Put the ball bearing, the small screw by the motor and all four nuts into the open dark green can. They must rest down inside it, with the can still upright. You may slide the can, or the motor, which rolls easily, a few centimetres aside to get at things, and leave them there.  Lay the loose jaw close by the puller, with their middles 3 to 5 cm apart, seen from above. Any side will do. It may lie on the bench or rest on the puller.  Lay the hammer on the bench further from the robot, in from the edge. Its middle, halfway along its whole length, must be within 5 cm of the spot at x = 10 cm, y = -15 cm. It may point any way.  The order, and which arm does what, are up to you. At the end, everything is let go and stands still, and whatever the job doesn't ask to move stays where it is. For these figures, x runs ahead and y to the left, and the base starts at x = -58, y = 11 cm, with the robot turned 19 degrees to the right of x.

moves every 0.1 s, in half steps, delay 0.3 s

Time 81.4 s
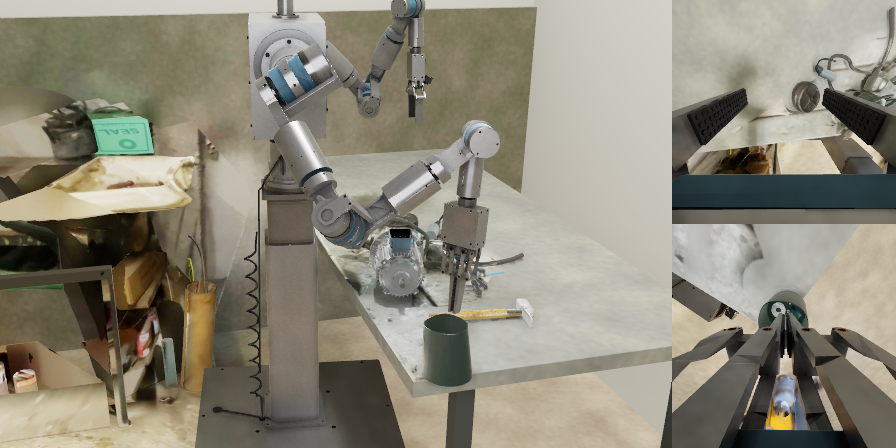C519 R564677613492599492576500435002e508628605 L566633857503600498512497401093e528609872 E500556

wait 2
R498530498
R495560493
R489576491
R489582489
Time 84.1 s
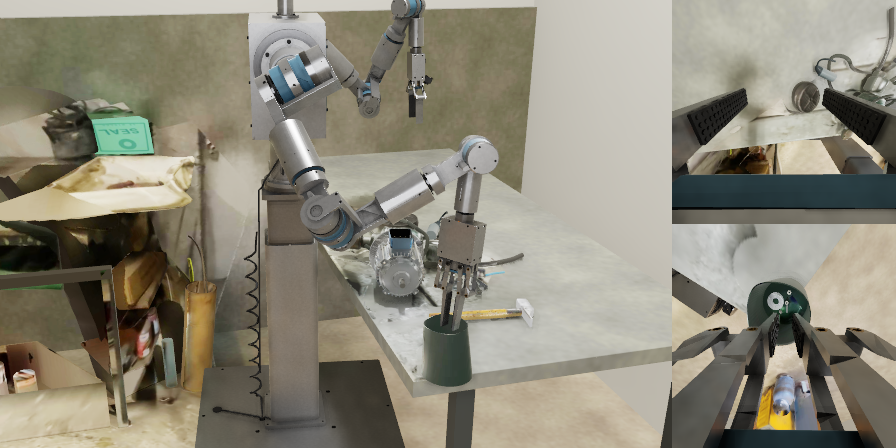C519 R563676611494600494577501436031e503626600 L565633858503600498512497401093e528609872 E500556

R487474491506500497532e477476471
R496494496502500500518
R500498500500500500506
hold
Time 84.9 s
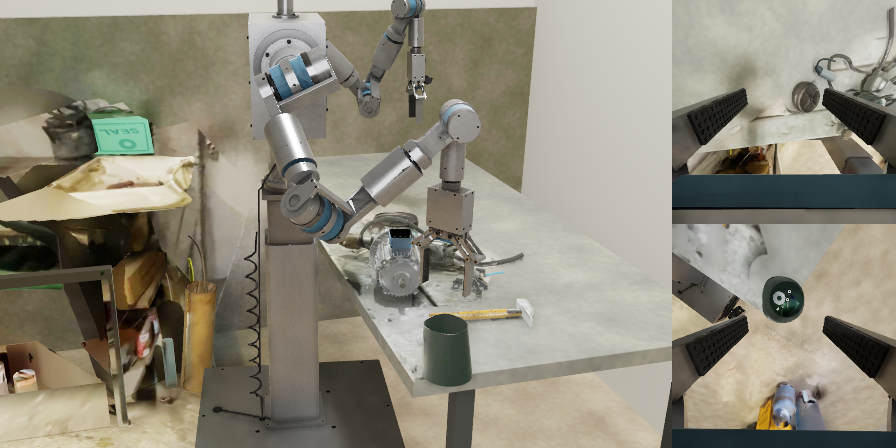C519 R558663607500600501576501435091e499620593 L566633857503600498512497401093e528609872 E500556

hold
hold
hold
hold
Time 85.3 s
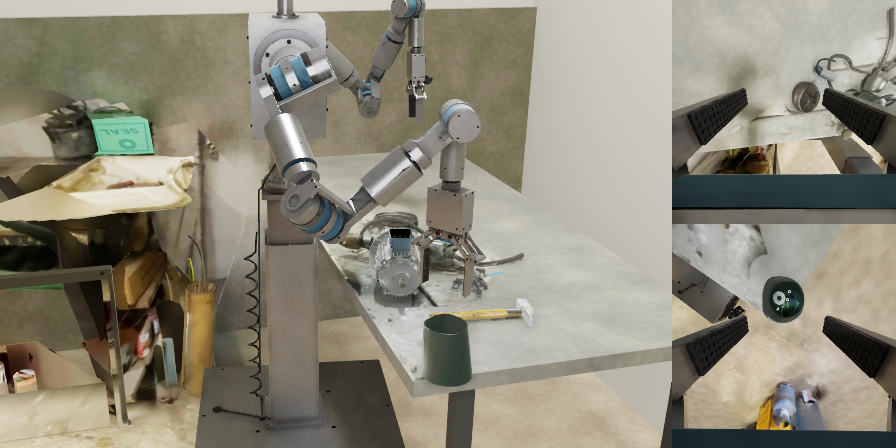C519 R558663607500600501576501435091e499620593 L566633857503600498512497401093e528609872 E500556

hold
hold
hold
hold
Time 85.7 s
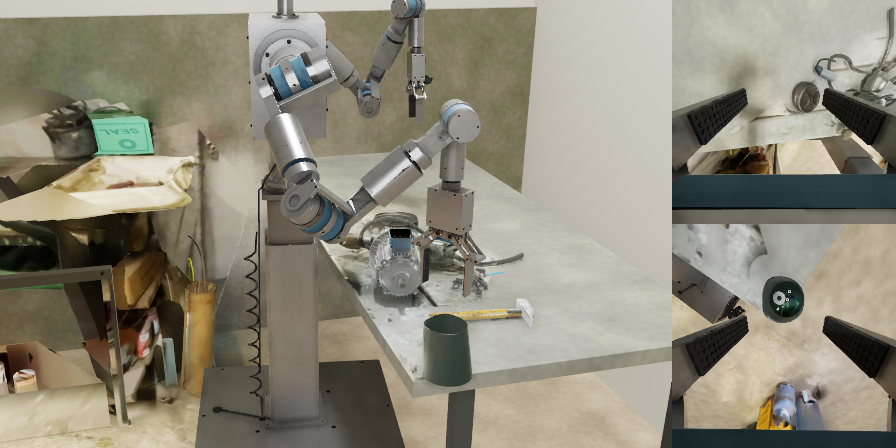C519 R558663607500600501576501435091e499620593 L566633857503600498512497401093e528609872 E500556

done
